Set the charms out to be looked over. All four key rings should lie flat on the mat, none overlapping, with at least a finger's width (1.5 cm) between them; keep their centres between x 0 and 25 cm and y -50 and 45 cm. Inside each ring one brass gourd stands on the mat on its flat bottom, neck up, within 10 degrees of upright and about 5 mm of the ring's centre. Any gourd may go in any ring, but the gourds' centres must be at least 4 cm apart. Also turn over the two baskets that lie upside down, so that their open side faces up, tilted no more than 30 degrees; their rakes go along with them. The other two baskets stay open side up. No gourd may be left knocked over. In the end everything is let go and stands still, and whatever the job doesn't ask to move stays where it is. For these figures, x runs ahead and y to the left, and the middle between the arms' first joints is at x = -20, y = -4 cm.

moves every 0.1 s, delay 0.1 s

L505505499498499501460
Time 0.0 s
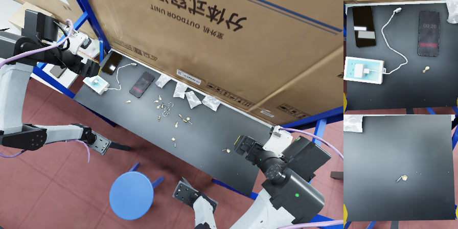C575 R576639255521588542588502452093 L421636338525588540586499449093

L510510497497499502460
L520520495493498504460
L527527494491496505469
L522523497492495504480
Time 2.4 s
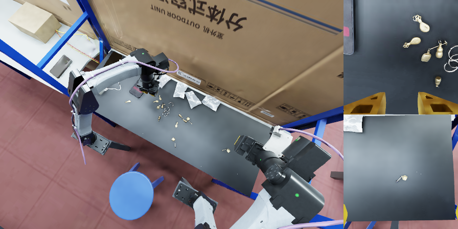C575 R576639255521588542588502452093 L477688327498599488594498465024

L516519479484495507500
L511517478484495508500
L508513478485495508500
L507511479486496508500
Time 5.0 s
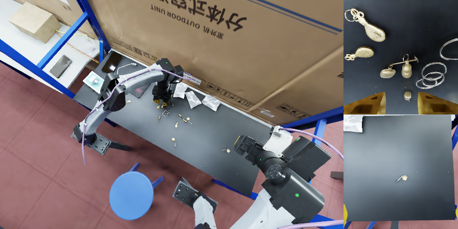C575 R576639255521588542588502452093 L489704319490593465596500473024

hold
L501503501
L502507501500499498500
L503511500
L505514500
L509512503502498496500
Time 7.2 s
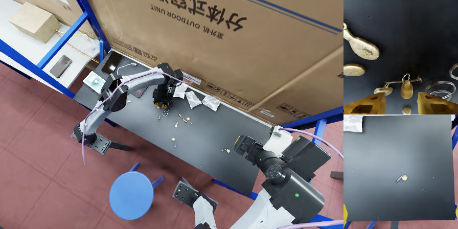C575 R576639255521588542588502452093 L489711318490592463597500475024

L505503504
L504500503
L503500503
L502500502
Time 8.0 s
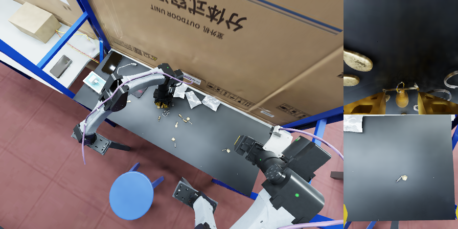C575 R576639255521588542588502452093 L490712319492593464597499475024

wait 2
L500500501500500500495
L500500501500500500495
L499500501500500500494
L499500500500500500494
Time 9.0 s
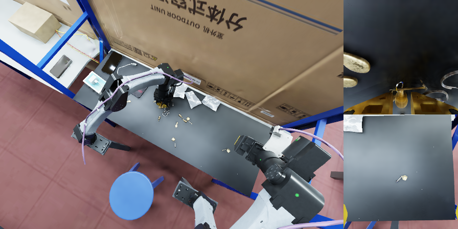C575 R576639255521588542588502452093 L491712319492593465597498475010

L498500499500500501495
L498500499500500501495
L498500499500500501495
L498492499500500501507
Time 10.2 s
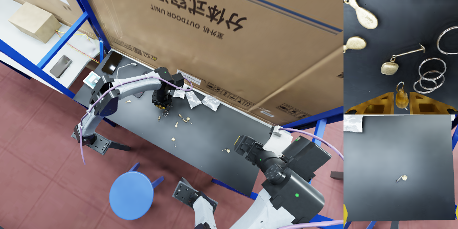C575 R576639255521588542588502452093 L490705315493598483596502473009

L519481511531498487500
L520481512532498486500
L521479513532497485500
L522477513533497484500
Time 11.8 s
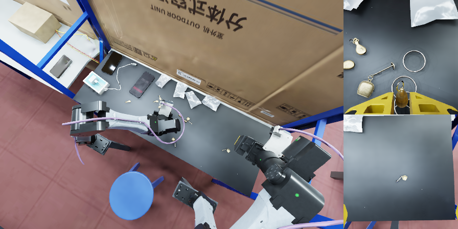C575 R576639255521588542588502452093 L497705312519563575596504471009

L513486506518498490500
L510491505514498493500
L508494504510498495500
L508495504507499496500
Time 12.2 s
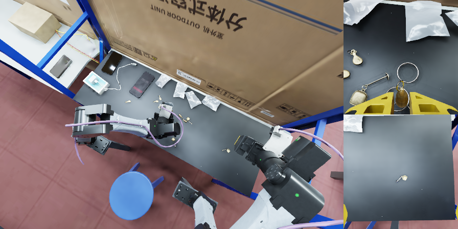C575 R576639255521588542588502452093 L499705313523551583596501473009

L507496503506499496500
L506496502505499497500
L505495502505499497500
L505494502505499498500
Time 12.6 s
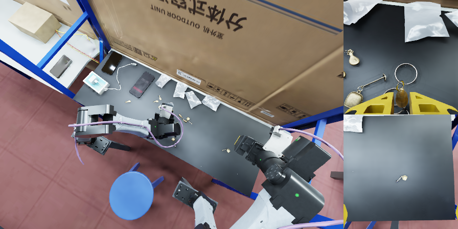C575 R576639255521588542588502452093 L499706314523550583596500473009

L505492502505499497500
L504492502505499498500
L504492502505499498500
L504494501504500498500
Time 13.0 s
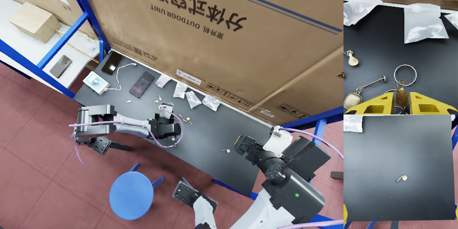C575 R576639255521588542588502452093 L499705314523549584596500473009

L503495500
L502497500
hold
hold
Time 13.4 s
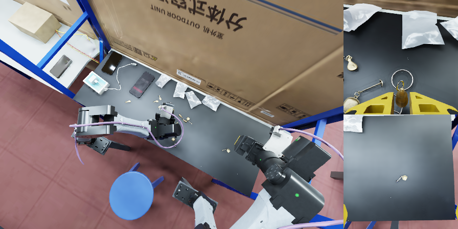C575 R576639255521588542588502452093 L500704314524546586596499473009

hold
hold
L501502508
L503502516499499500500
L504503520
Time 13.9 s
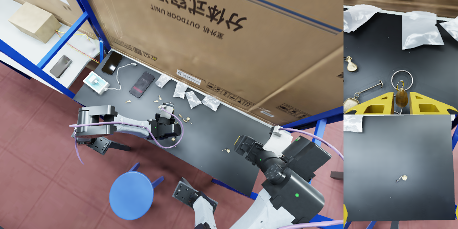C575 R576639255521588542588502452093 L501704314525545586596499473009

L505504523
L508503520
L511501516
L512502510498502497500
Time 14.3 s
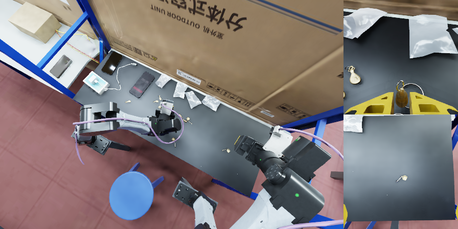C575 R576639255521588542588502452093 L500706321521545587597502475009

L512503506498502497500
L512504504498502497500
L510505504497501497500
L510504504497501496500
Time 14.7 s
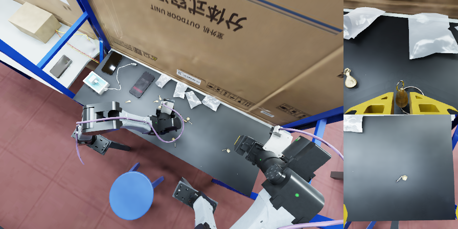C575 R576639255521588542588502452093 L500707321522544587597503474009

L510503504497501496500
L510503504497501496500
L509503504497501496500
L509502504497501496500
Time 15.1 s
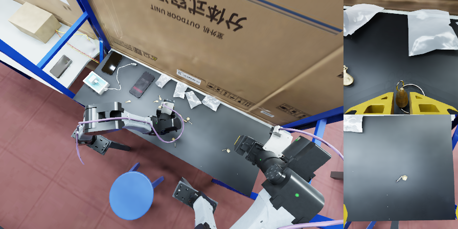C575 R576639255521588542588502452093 L501709321522544587597503474009

L508503503497501497500
L507502503497501497500
L507502503497501497500
L507500503497501497500
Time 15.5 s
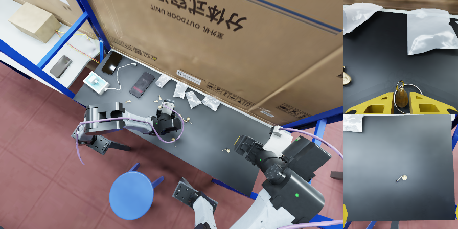C575 R576639255521588542588502452093 L501709321522544587597502474009

L507501503497501497500
L507501503497501498500
L507501503497501498500
L506500503497501498500
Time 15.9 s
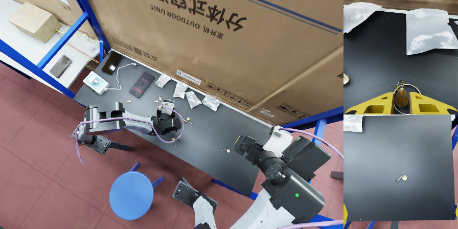C575 R576639255521588542588502452093 L501710321523544587597501474009

L505500502
L503500501
L502500500
hold
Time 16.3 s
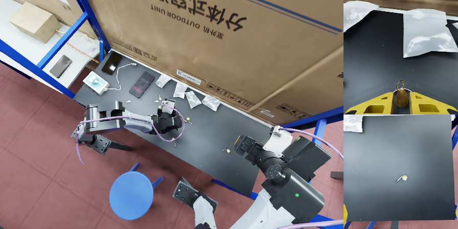C575 R576639255521588542588502452093 L503710322524546586596499474009

hold
hold
hold
R495504504499500500460 L500500500500500500517
R490508508499499499460 L500500500500500500517
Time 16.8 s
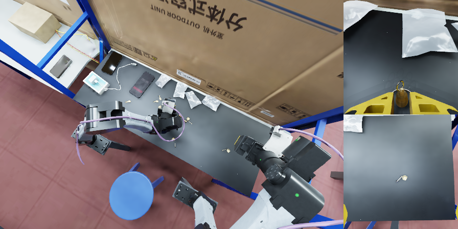C575 R575639255521588542588502452073 L503710322524546585596499473016

R481515515498499500463 L500493500500499500510
R477518520499500499483 L499485501
R483510516501502498492 L499484501
R484509516503503497500 L494475501
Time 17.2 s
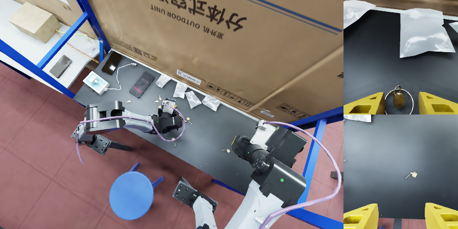C575 R566647260515591537591502458037 L503709322524547585596499473025

R483509518503504497500 L491464502500500500500
R477514522503503498500 L490453502
R476515525502503498500 L481448504498501499500
R478517525502504498500 L470453504496502502500
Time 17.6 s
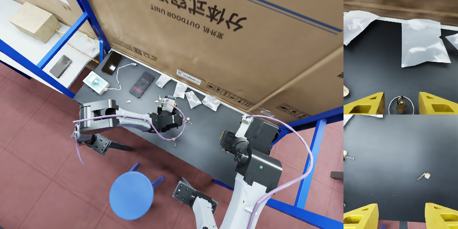C575 R559652265515592537591502459037 L503702323525547585596498473025

R479517526502504498500 L461461505494503504500
R489514520502505499500 L469476502496502505500
R489515521501505499500 L468479501495503506500
R485517523501504499500 L466480499494504506500
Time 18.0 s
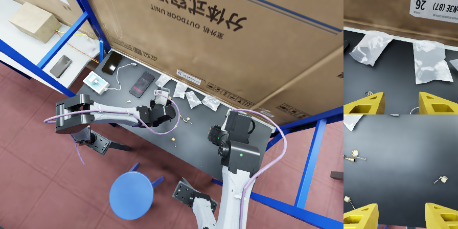C575 R551657271514592537591502460037 L495689325527551582596496471025

R477521527500502499500 L457474502493504506500
R484517520 L467476501495503504500
R486517520500503499500 L468477500495504504500
R484517521501503498500 L465482499494505506500
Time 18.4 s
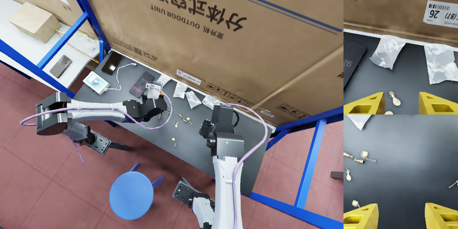C575 R544663277513593535592502462037 L487682327528555579595496470025

R477521525500502499500 L457479500493505507500
R484518519 L466481500495504505500
R485518520500503499500 L466482498494504505500
R483518521500503498500 L463485497493505507500
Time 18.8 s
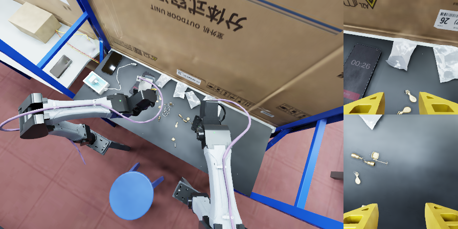C575 R537669283512593534593502462037 L478674329529560575594496467025

R476522525500502499500 L457481499492505507500
R482517520 L466482497494505504500
R484513522502502499500 L468481496494506504500
R482513524502502499500 L467480496493506505500
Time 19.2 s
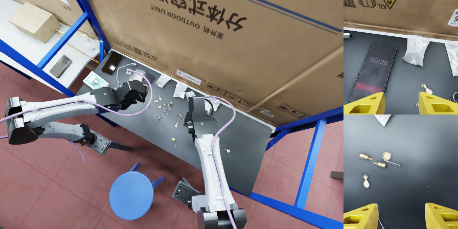C575 R530676287511595531593501464037 L468669331528565571594498465025

R476517528 L462474499492506505500
R481512525 L472474497495505502500
R481509525503502499500 L472473496495506502500
R480509527503502499500 L469476494494507503500
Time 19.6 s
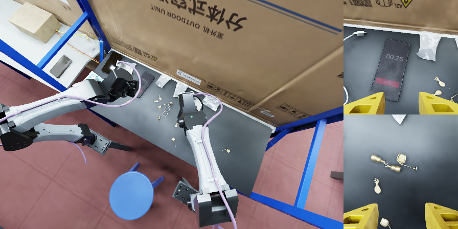C575 R523683292510595528594501465037 L459663333527571566593499463025

R475513532502501499500 L462472498493507504500
R481512524 L472475495495506502500
R481513522 L474475492495507502500
R480512523502501499500 L471477491493508503500
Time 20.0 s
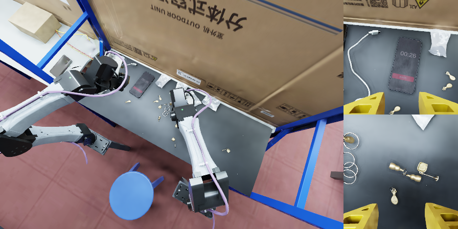C575 R515688299509596527594501466037 L449656336526575560592500460025

R474515529 L463473495493507503500
R480513523 L472476493495506502500
R482513520501501499500 L474478489495508502500
R483512520 L473478488493509503500
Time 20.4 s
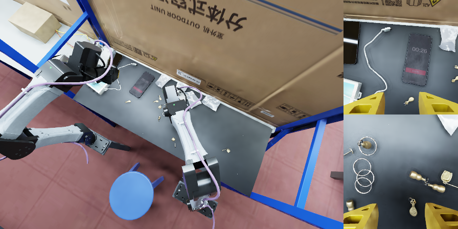C575 R509693304508596527595501468037 L440650338524579556592501460025

R479514525501501499500 L465472492493508503500
R478518521 L466473493493508503500
R480518518499500498500 L473482490491509504500
R485514515 L480491487490510504500
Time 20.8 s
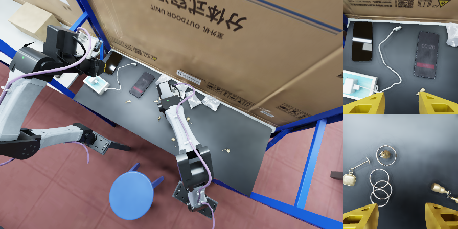C575 R503698310507596527595502469037 L429639340524581553591501458025

R489509513 L487494486491509503500
R492510509 L490494486493508502500
R493511507499501498500 L492494488494507501500
R493512506 L492494489495505500500
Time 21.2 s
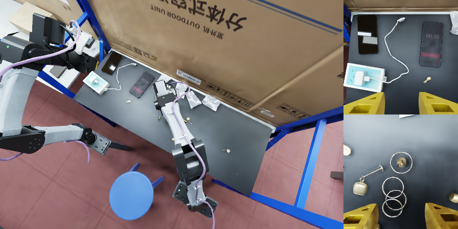C575 R499701314507596527595502469037 L423637340523585547588502453025

R494511506 L493495490496505500500
R495509505 L496495490497504500500
R496509505 L499496490497504499500
R497510504 L501498491498503499500
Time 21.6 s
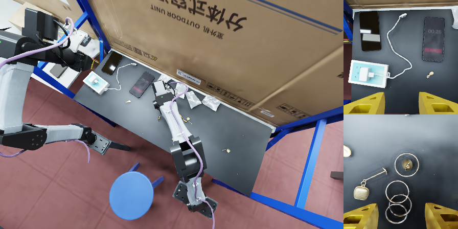C575 R498704314507596525595501470037 L420635340523587544587502451025

R497511504 L502499491498502498500
R497511503 L502499492
R498510502 L502499492
R499510501 L502499492
